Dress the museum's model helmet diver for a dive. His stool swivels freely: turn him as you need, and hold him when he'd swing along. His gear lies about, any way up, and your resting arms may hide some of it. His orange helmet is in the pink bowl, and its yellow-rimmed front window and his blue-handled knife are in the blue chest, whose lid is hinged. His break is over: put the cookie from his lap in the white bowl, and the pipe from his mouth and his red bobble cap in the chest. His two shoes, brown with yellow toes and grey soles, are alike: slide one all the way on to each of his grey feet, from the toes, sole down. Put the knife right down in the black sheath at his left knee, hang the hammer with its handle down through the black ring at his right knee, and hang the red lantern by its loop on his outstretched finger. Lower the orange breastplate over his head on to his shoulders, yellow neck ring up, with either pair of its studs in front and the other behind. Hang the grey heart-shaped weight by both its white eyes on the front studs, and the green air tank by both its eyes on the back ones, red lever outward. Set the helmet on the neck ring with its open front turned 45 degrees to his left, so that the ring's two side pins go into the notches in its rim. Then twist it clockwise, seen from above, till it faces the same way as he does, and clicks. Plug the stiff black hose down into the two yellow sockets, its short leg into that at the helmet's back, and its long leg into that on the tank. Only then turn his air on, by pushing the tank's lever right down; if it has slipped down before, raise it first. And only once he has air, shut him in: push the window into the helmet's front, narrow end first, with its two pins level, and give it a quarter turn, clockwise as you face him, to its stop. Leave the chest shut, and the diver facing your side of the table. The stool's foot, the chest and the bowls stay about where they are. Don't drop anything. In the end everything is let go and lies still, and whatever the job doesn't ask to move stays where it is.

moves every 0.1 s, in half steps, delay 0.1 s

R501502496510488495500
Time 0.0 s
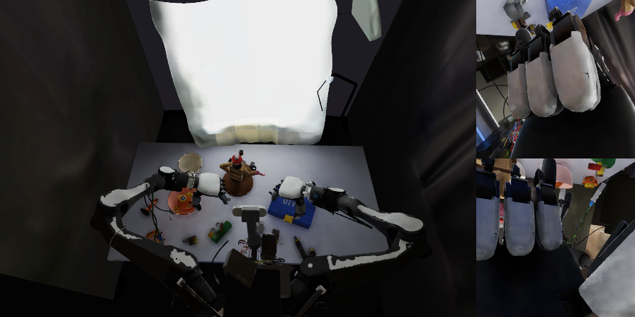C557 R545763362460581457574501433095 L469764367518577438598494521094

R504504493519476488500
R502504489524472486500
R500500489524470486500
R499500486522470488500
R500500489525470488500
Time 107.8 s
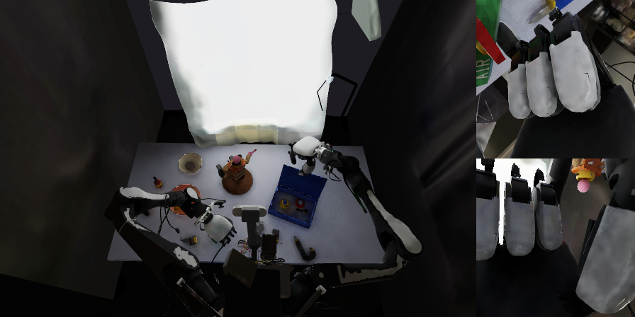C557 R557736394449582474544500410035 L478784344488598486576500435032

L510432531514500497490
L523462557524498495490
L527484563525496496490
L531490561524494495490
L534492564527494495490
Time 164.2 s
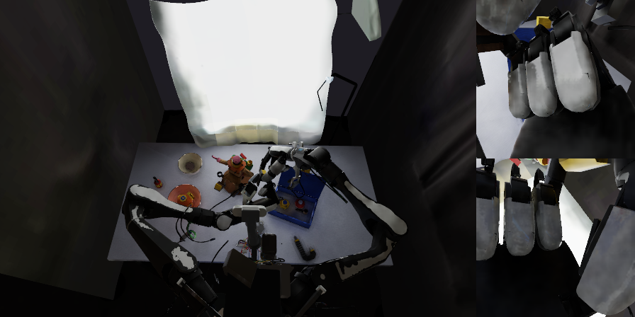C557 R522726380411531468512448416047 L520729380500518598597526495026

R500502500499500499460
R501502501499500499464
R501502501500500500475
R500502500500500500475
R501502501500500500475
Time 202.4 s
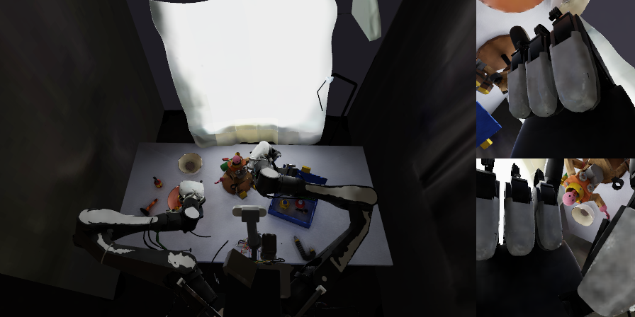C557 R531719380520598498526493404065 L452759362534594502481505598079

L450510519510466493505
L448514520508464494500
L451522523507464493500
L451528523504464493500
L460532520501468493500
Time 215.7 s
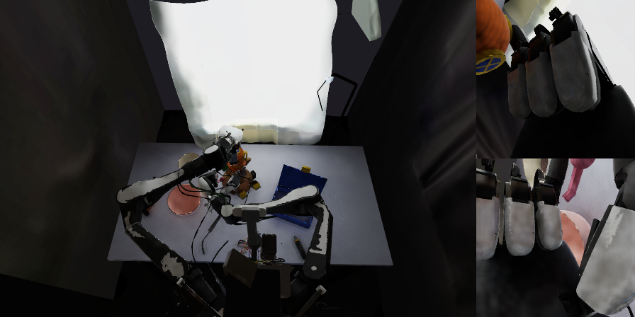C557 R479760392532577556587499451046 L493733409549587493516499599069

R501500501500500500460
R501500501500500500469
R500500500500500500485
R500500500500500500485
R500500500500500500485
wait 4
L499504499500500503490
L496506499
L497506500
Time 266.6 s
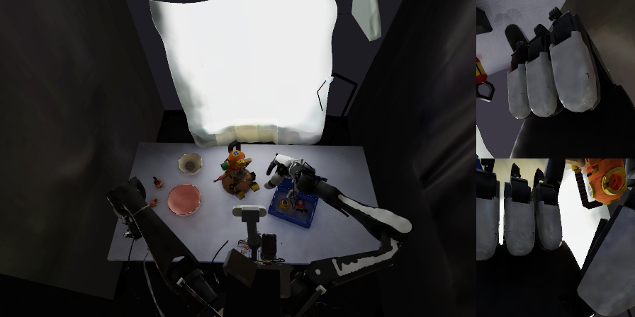C557 R528746385415553495486468406060 L386789369537577552419499559066

L503502500501500499460
L501502499500500500460
L501502499500500500460
L501502499500500500460
L501502499500500500460
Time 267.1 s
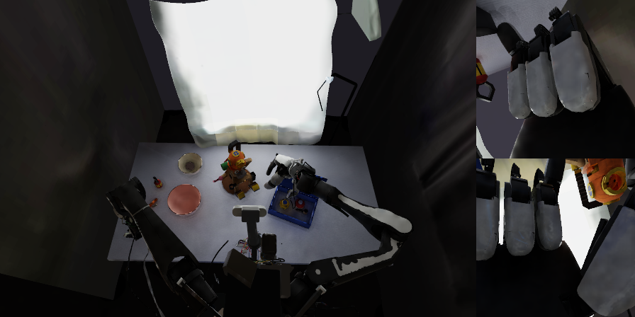C557 R528746385415553495486468406060 L386789369537576553419499559044

hold
hold
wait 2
L500500500500500500518
L500500500500500500518
L500500500500500500514
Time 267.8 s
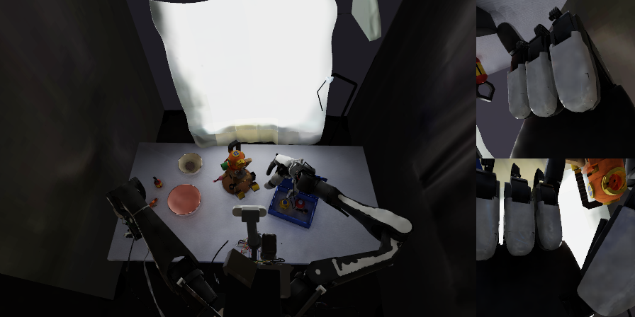C557 R528746385415553495486468406060 L386789369537576553419499559045

L500500500500500500509
L500500500500500500507
L499500501500500500505
L500500500500500500505
hold
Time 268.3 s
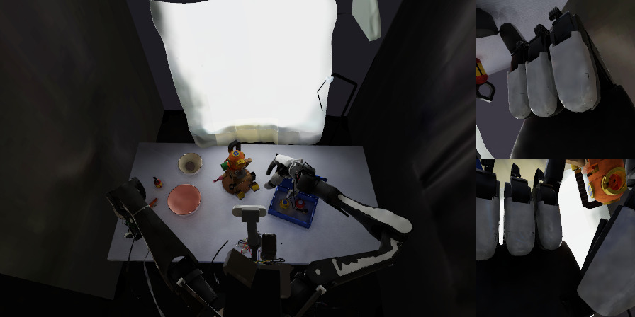C557 R528746385415553495486468406060 L386790369537576553419499559052

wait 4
L500502500
L499504501
L500508500
L500510500
L500510500
L500508500
L499508501
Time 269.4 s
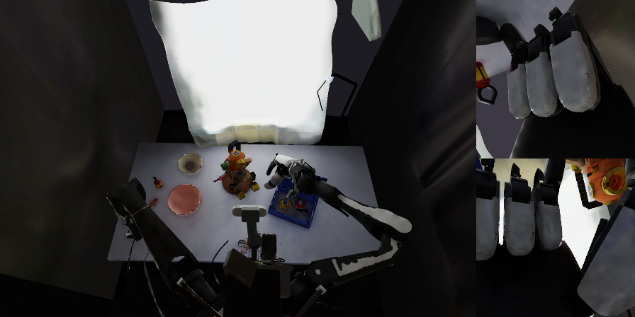C557 R528746385415553495486468406060 L387792369538576552419500559052

L500500500
hold
L501500499
hold
L500500500500500500460
L500500500500500500460
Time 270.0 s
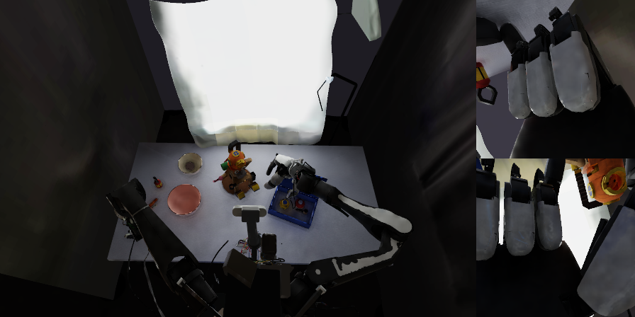C557 R528746385415553495486468406060 L386791369537576552419499559049

L500500500500500500460
L500500500500500500460
L500500500500500500460
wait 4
L500486500
L499474501
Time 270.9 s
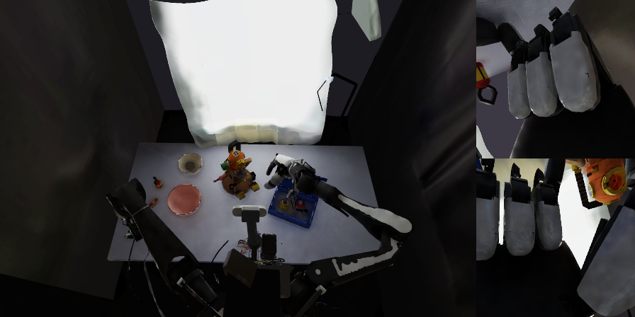C557 R528746385415553495486468406060 L387792369537576552419499559045

L499462499
L494446503
L493430505
L496422504
L495444506
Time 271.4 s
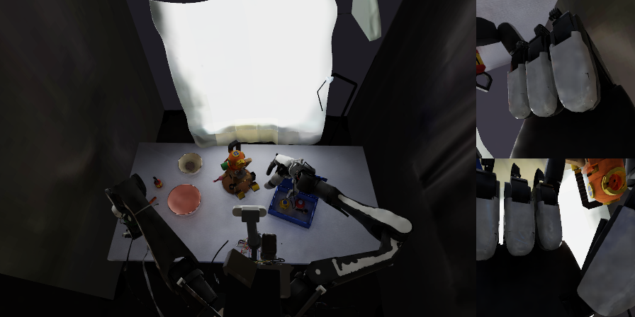C557 R528746385415553495486468406060 L387781367538576552418502558045

L496472507
L496490504
hold
hold
hold
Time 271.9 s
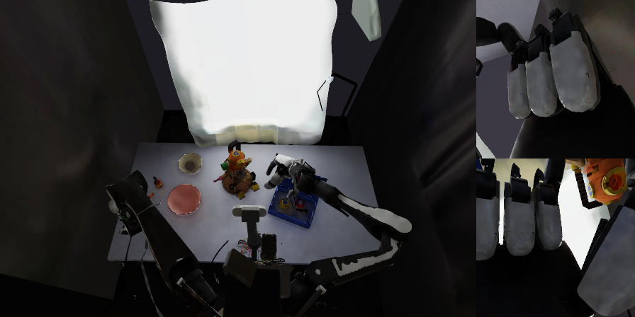C557 R528746385415553495486468406060 L386777369537576553419499558045

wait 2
L517480505500514508490
L536462511503528517490
L549450518506534520490
L550442522508536521490
L553444519509536519490
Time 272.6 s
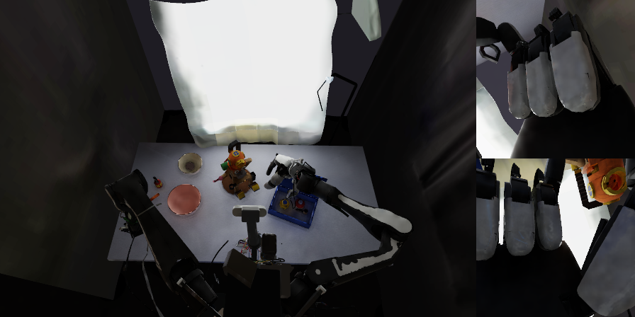C557 R528746385415553495486468406060 L393772369538581546431491572045

L553444519509534519490
L556446519509534519490
L559448519511534518490
L559452516512536519490
L559454516512536519490
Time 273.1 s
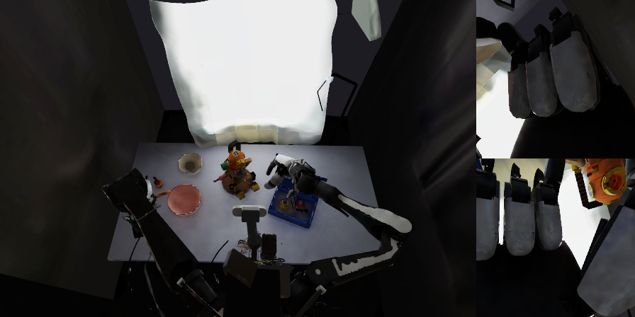C557 R528746385415553495486468406060 L405760373536585539459477588045

L557460515511534518490
L556462516511534518490
L556466516511534521490
L556468516511534521490
L557472515512532519490
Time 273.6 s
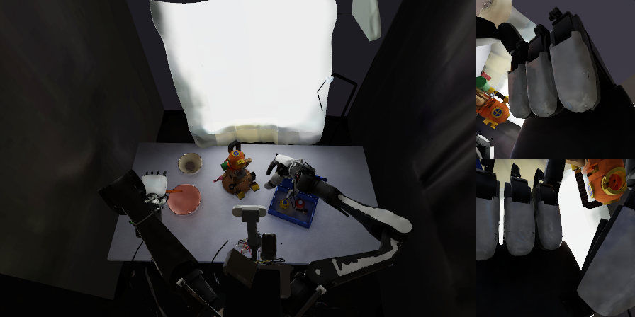C557 R528746385415553495486468406060 L418752376531588535492465593045

L554474515512532519490
L557476515512532517490
L557476515512534519490
L557478515512532519490
L557480515513532518490
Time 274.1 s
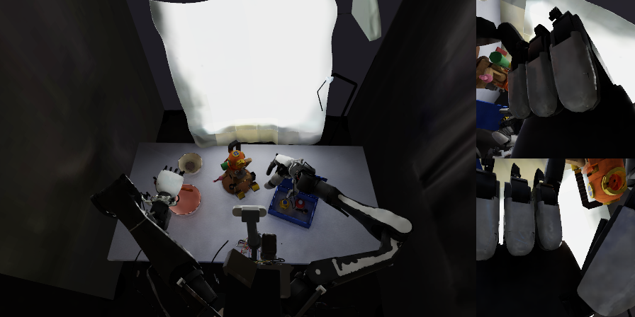C557 R528746385415553495486468406060 L431747380524590536526458587045

L559480513513532518490
L560480512514532521490
L560480512514532521490
L561482510515532519490
L558482508515532519490
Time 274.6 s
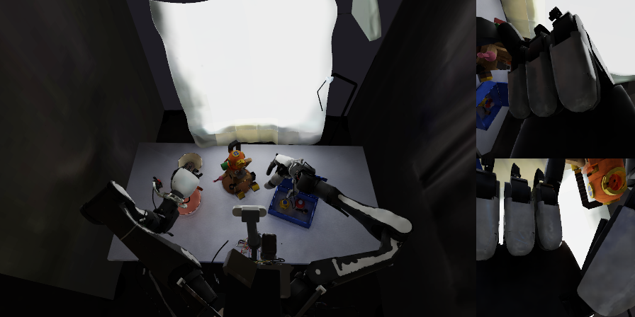C557 R528746385415553495486468406060 L445742383517590541556457571045

L558482508515532519490
L557484509516530521490
L554484509518530519490
L557488506518530519490
L554490506518530519490
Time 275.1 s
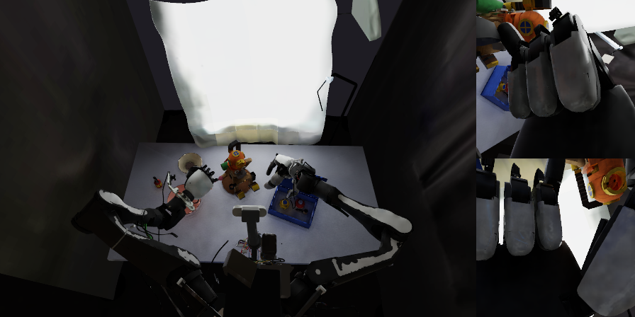C557 R528746385415553495486468406060 L458738384513586550579461547045

L554494506518532519490
L553496508519532520490
L553500508519530520490
L551504506519530518490
L551508506519532518490
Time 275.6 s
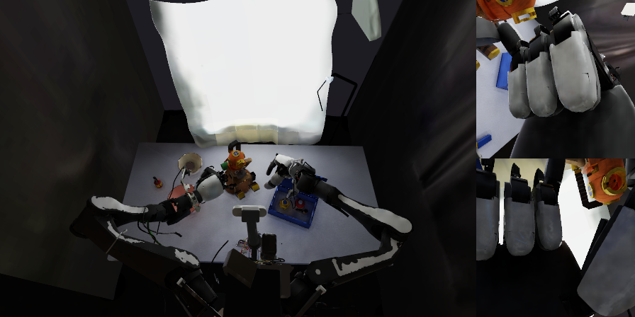C557 R528746385415553495486468406060 L472737386513579560595473516045

L551512506521532519490
L550514508522530520490
L550518508521530519490
L533512506512518511490
L527510506512514511490
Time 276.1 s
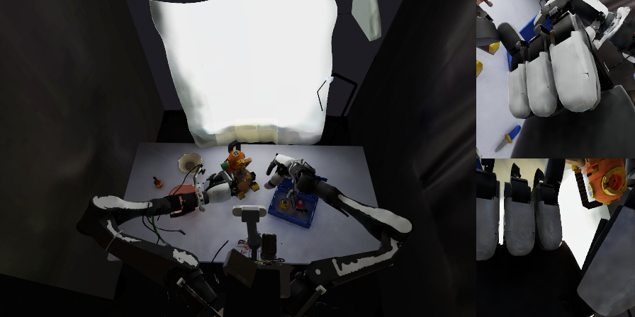C557 R528746385415553495486468406060 L483740387516572568599488489045

L527510506515516511490
L527510509516516512490
L519508506509510508490
L514508505504506504490
L510510504506506503490
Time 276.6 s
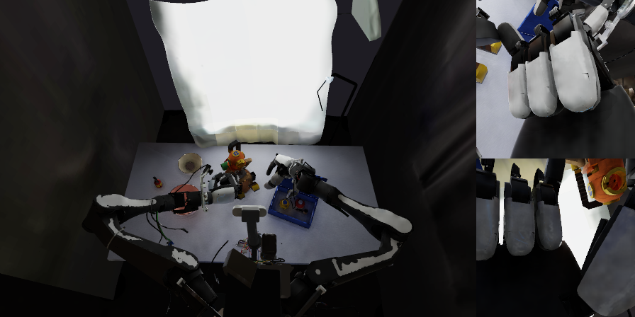C557 R528746385415553495486468406060 L487742388517567572598497480045

L510514504506506503490
L507514504504504504490
L509514502503504503490
L509514502503504503490
L506510503
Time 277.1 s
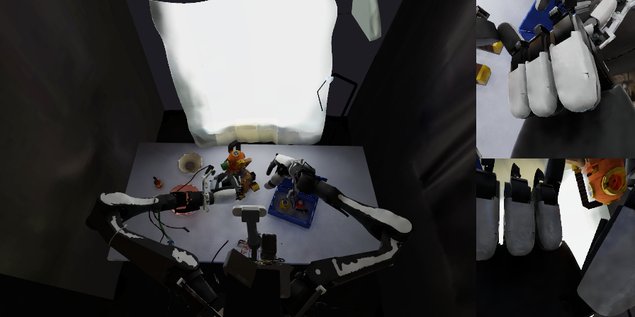C557 R528746385415553495486468406060 L488745389518565574597500476045

L503504500
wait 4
L501502501499500499490
L503506503494502500490
L504510501494502500490
L503506503497502500490
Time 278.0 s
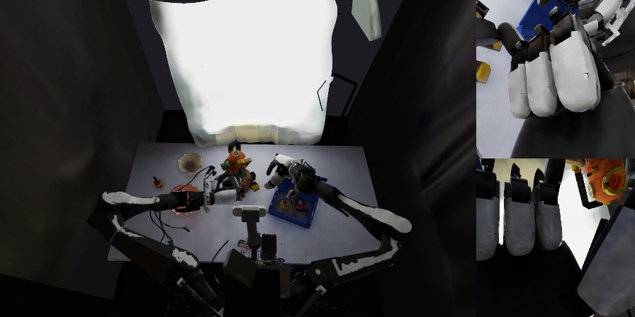C557 R528746385415553495486468406060 L489747389519567572597500475045

L503508503
L501508501
L501508501
L500510500
L501512501
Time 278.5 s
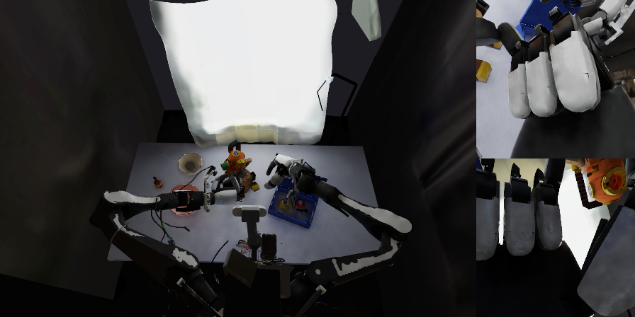C557 R528746385415553495486468406060 L489749389520568571596500474045

L501514501
L500516500
L500516500
L500514500
L501514501
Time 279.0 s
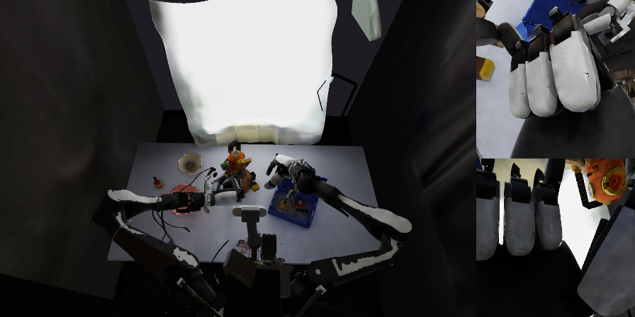C557 R528746385415553495486468406060 L489752389519568571596500474045

L501514501
L500514500
L501516499
L501516499
L501514501
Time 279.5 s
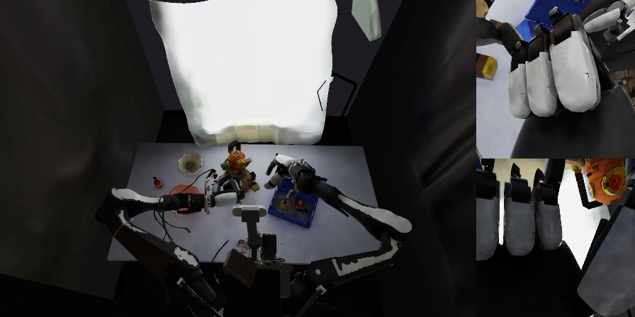C557 R528746385415553495486468406060 L489755389519567571596500474045

L501514501
L501516501
L500516500
L500514500
L500514500
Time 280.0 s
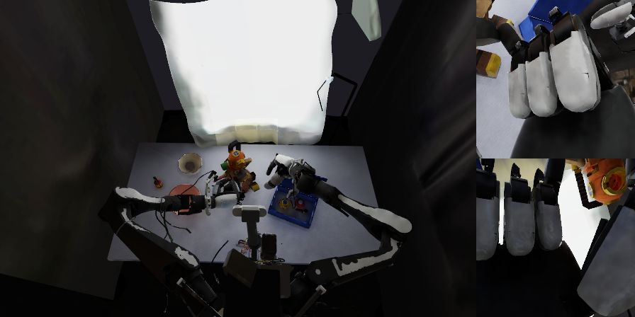C557 R528746385415553495486468406060 L489759389520568571596500473045

L500514500
L503516500
L501516501
L501514501
L500514500
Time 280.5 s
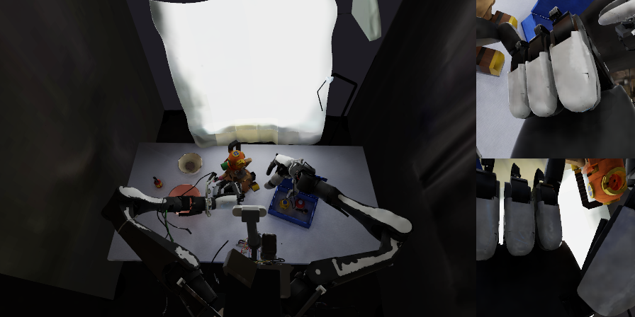C557 R528746385415553495486468406060 L489762389519568571596500473045

L500514500
L501516499
L501516501
L501516501
L500514500
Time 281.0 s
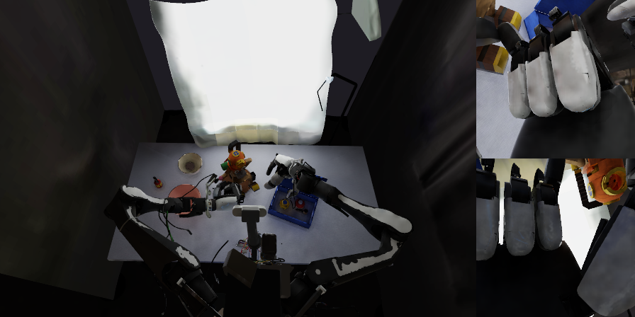C557 R528746385415553495486468406060 L489765389519568571596500473045

L501508499
hold
hold
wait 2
L500502500500500500526
L500500500500500500526
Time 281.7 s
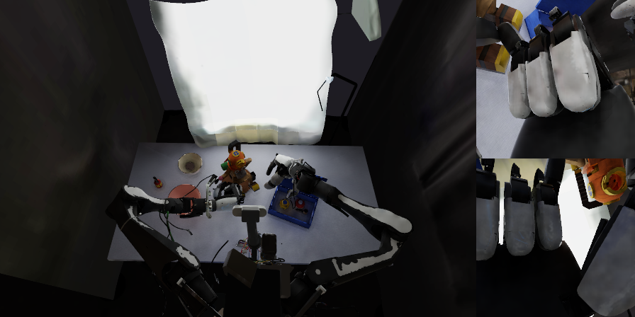C557 R528746385415553495486468406060 L490766389520567571596500473045

L500500500500500500522
L499500501500500500513
L500500500500500500509
L499500501501500501506
L500500500500500500505
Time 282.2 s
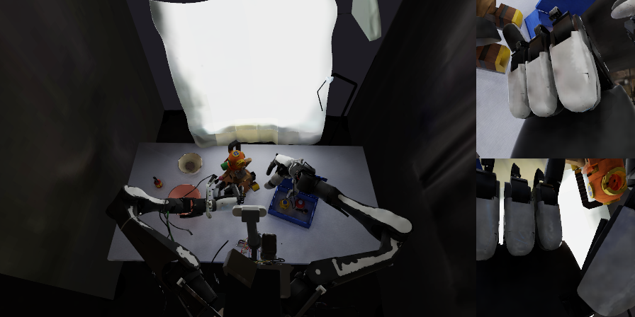C557 R528746385415553495486468406060 L490766389520567571596500473060

L500500500500500500505
L500500500500500500505
L497490489
L495482479
L491466459
L484452450
L486464465
